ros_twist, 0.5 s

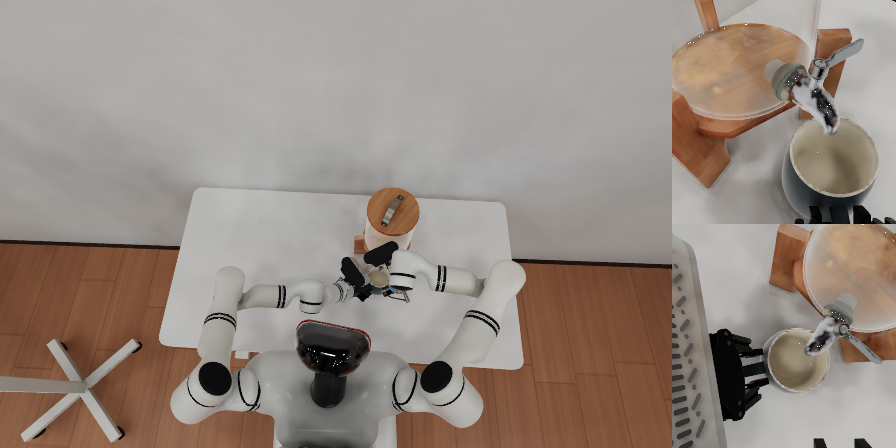R 289 -196 176, 15 -8 -99, 37 -92 13, 27. L 326 -106 72, 32 -48 -82, -83 -56 0, 31. Camera -20 -36 1354, 41 2 -91, 0 -100 -2

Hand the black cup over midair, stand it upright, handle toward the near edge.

right_twist: {linear: {x: 0.000, y: 0.000, z: 0.000}, angular: {x: 0.00, y: 0.00, z: 0.00}}
right_gripper: {position: 0.035}
left_twist: {linear: {x: 0.000, y: -0.002, z: 0.003}, angular: {x: 0.00, y: 0.00, z: 0.00}}
left_gripper: {position: 0.000}
